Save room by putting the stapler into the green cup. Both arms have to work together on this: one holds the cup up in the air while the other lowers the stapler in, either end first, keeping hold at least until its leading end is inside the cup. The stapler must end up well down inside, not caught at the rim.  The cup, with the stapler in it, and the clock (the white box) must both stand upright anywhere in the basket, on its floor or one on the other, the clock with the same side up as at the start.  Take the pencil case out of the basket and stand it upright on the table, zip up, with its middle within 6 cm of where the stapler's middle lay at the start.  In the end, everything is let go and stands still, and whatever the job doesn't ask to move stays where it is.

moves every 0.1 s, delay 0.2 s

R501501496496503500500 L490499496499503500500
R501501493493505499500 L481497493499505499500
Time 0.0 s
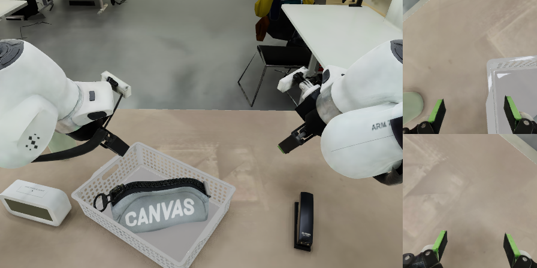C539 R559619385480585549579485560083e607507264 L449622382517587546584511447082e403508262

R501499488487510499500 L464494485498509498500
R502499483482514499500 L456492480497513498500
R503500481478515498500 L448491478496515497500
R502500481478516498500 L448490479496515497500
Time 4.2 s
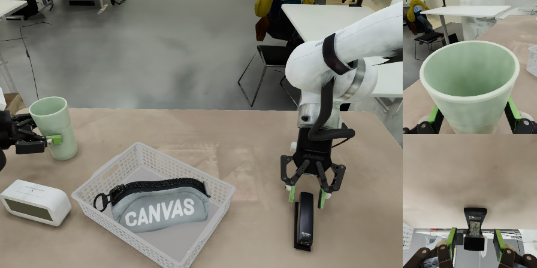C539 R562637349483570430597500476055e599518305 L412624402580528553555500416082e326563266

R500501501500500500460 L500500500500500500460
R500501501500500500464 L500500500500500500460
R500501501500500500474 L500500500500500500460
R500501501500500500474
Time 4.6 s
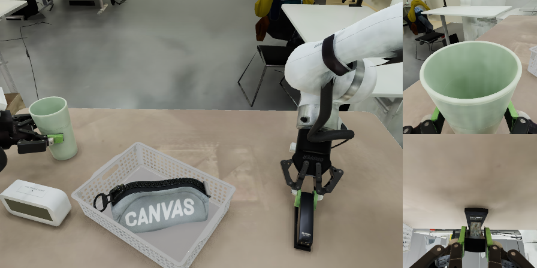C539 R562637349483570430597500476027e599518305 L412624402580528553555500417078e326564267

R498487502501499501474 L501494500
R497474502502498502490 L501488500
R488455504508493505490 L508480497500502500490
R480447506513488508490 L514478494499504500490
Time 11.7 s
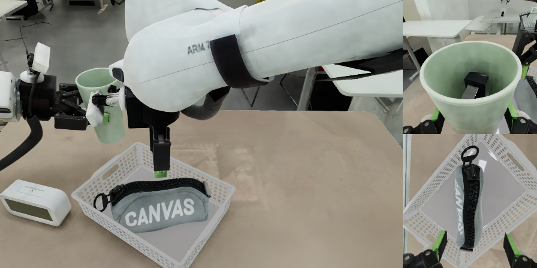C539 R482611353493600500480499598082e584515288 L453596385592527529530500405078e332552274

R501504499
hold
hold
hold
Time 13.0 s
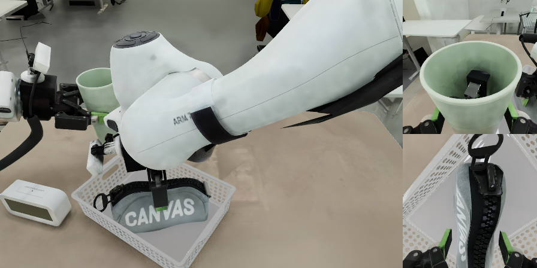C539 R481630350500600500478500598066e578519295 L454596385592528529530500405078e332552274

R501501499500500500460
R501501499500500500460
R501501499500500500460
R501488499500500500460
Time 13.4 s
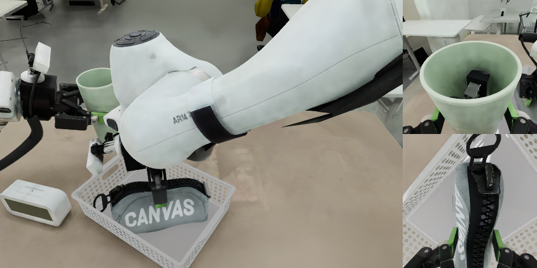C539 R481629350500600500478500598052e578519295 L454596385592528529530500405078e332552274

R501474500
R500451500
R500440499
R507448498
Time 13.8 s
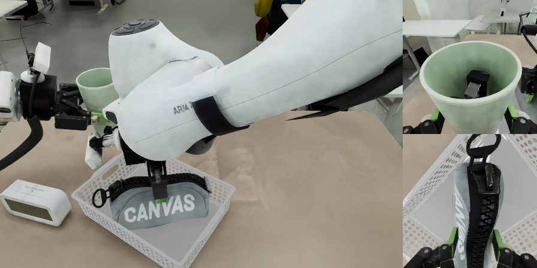C539 R482623350500600501478499598052e579518292 L454596385592528529530500405078e332552274

R514461498
R531480498
R544488496
R559496494 L509501491500503500490
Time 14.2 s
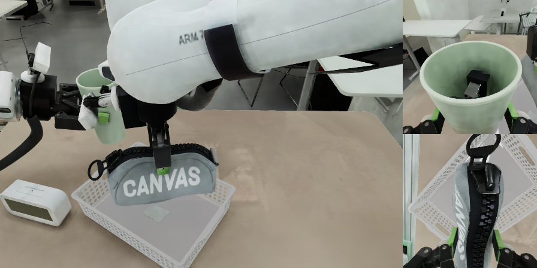C539 R486603349501600500478500598052e585513285 L454596385592528529530500405078e332552274

R562499494 L517502482500505500490
R564501493 L532504467500509500490
R564501494 L540505459500511500490
R563503494 L546505453500513499490
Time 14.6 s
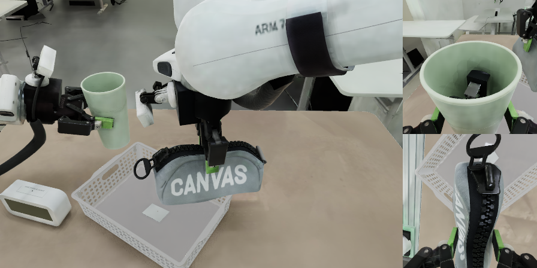C539 R510601348501600500478500598052e597508270 L459596379593528523524500403078e332552275

R563506494 L545505455500513499490
R561512494 L545505455500513499490
R560515495 L546506455501513500490
R552519496 L541504460501511499490
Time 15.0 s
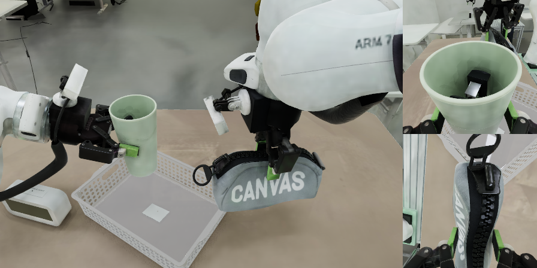C539 R538603346501600500478501598052e608508254 L478599359596528503504499400078e333553282

R546520497 L535503466500509499490
R531515498 L522502479500506499490
R521509499 L513502488500504500490
R508502500 L504501497
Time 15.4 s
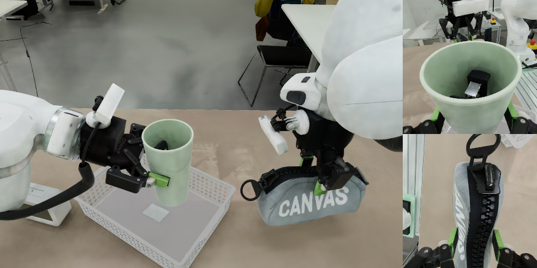C539 R559611344500600499478501598052e615510244 L494601343595528488487500401078e337554294

R503500501
R500498502
R500498501
hold
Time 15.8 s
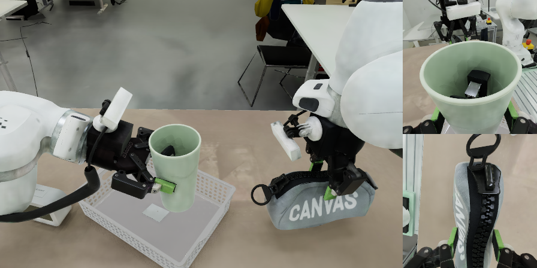C539 R562613344500600500478500598052e616511242 L496601341595528486485500401078e338554296

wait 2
R500510500 L501513500
R500520500 L501526500
R499533501 L501541500
R499537502 L501545500
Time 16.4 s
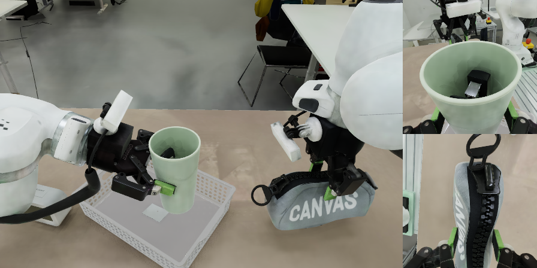C539 R563615344500600500478500598052e615510243 L496605341595528485485500401078e338556298

R499529502 L501536501
R499519501 L501524501
R499510501 L501512501
R499508501 L500509500
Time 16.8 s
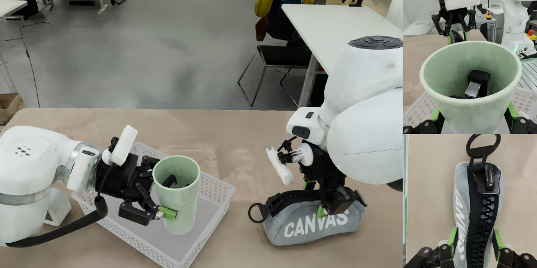C539 R563628344500600500478500597052e613509249 L497621341595528485485499401078e339563305

R499505501500500500531 L500502500500499499514
R499501501500500500531 L500499501500499499505
R499500501500500500531 L500499500500500500505
R500500501500500500523
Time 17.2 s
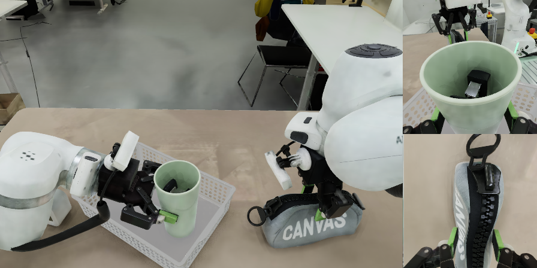C539 R563630344500600500478500597056e612509251 L497624341595527486485499401079e339565306

R500501500500500500515
R500501500500500500507 L499502499
hold
hold
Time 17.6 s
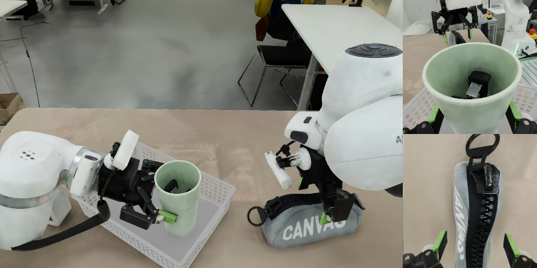C539 R562630344500600500478500597082e612509251 L497623341595527486485499401082e339565306

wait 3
R500490500 L488494501
R500480500 L477488502
R500462499 L457478502501500502500
R500452498 L446474502501500504500
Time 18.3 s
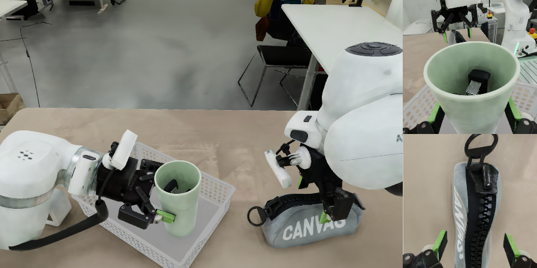C539 R562628344500600500478500597082e612509250 L494622342595528486486500401082e338563302

R500453498 L442477502502501512500
R501460498 L443482504504503519500
R501475498 L447488506504503524500
R500482498 L447490508504502524500
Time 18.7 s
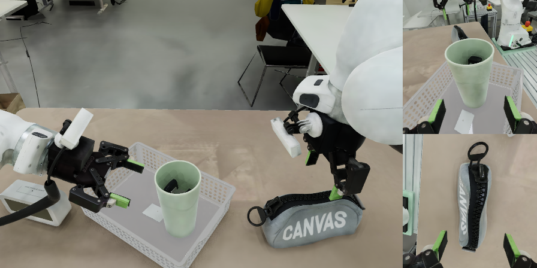C539 R562610344500600501478499598082e616511242 L472614343591539487485501401082e334549275

R500493498 L445495507505502523500
R500497498 L444499506505502523500
L446502507504502523500
L447504507504503523500
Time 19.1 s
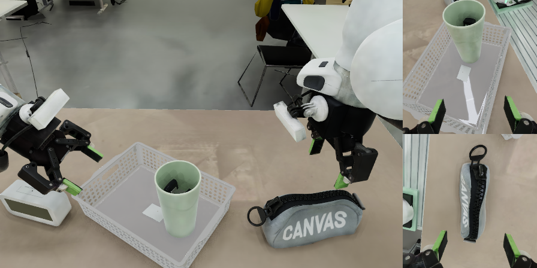C539 R562604344500600500478500597082e617512240 L449611346571570488482502402082e346533254

L448509507505503524500
L448512507505502524500
L457520506505501521500
L465524506504502518500
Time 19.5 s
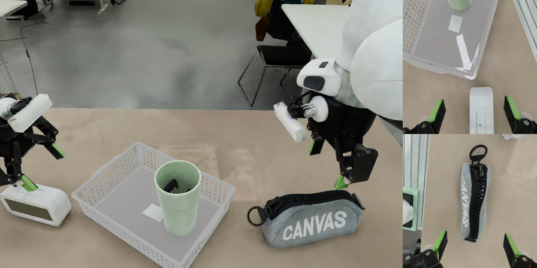C539 R562604344500600500478500597082e617512240 L426615349542591491478501402082e356525247

L479521504503502512500
L487513503502501508500
L495504502502500503500
hold
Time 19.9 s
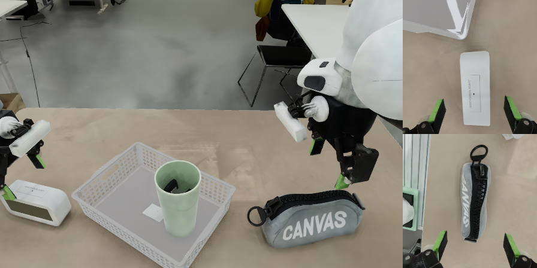C539 R562604344500600500478500597082e617512240 L412624351519598495476500403082e364520246

L502499500
L501498500
L501498500
hold
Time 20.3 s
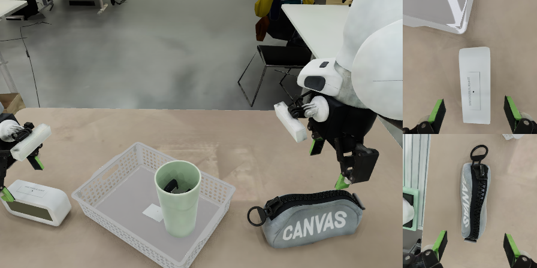C539 R562604344500600500478500597082e617512240 L411625351517599496476500403082e365519246

hold
hold
L502509498499501500492
L504518496500502500492
L505522498500502500493
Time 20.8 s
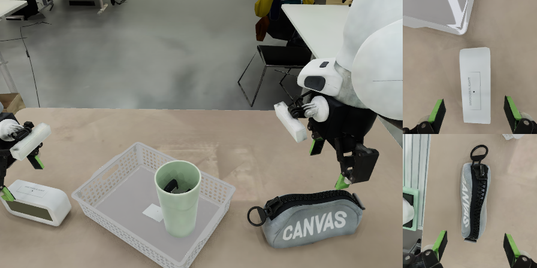C539 R562604344500600500478500597082e617512240 L411625351517598496476500403082e365519246

L504519500
L501510502500500500460
L500505502501500500460
L500501501500500500460
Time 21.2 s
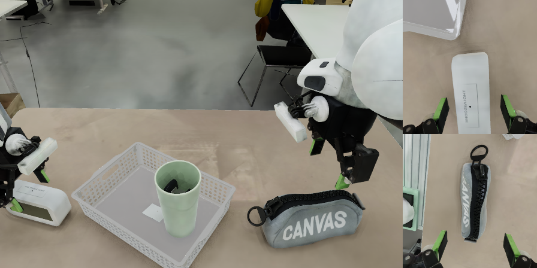C539 R562604344500600500478500597082e617512240 L413632349517598495474500404073e366518249

L500501501500500500460
L500501501500500500460
L500501501500500500460
L500501501500500500460
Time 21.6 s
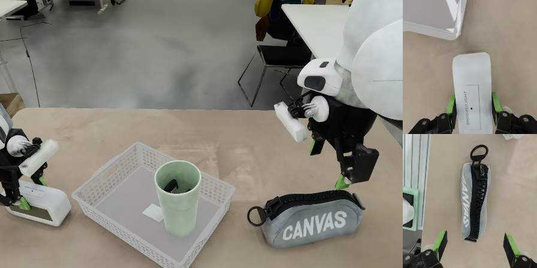C539 R562604344500600500478500597082e617512240 L413633349517598495474500404048e367518250

L500488500500500501460
L500475500
L499451500
L498439499
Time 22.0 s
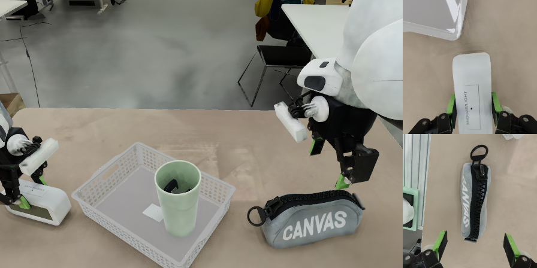C539 R562604344500600500478500597082e617512240 L413630350517599495474500404048e366518248

L500441498
L502451498
L513470500500496500490
L522480501500493499490
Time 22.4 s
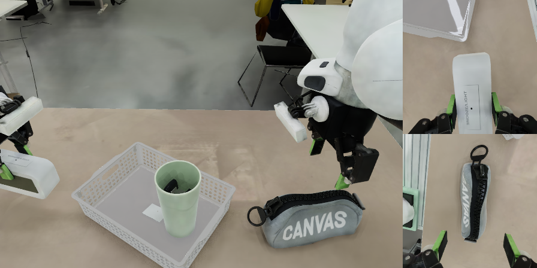C539 R562604344500600500478500597082e617512240 L413608350516599496474500404048e363522241

L541495502500490500490
L552502506500486500490
L561506507500484501490
L561505507500483500490
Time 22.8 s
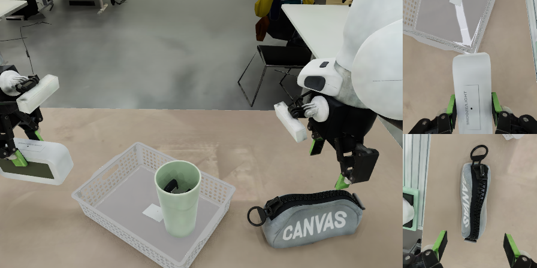C539 R562604344500600500478500597082e617512240 L425602351517598498486500401048e366520243

L560504507500483500490
L560507507500483500490
L554510506500484500490
L548512506500486500490
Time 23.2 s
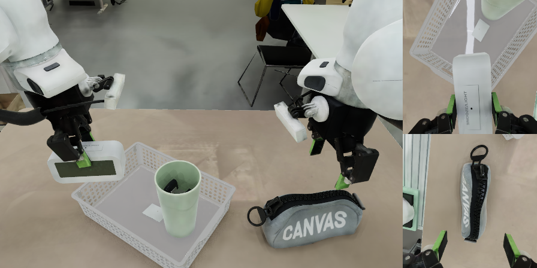C539 R562604344500600500478500597082e617512240 L451605354517599502512500401048e378513253

L532508504500491500490
L522505503501494500490
L508500501500497499490
L502499500
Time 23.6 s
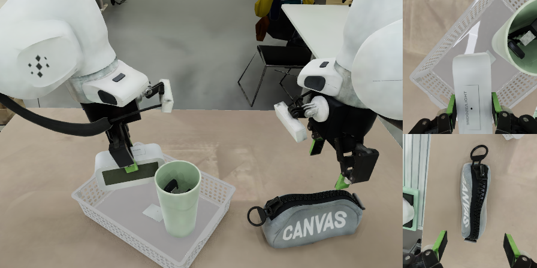C539 R562604344500600500478500597082e617512240 L468610356516599505529500404048e389509261

hold
hold
L501498500
L501498500
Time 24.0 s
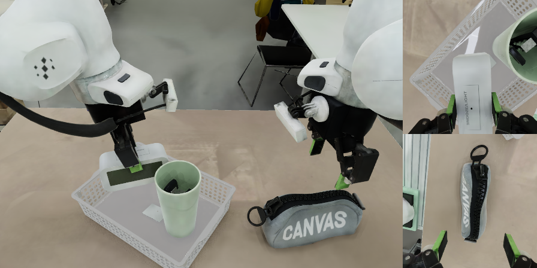C539 R562604344500600500478500597082e617512240 L469610357517598505530500405048e390509262

hold
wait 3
L500513500
L500527500
L500543500
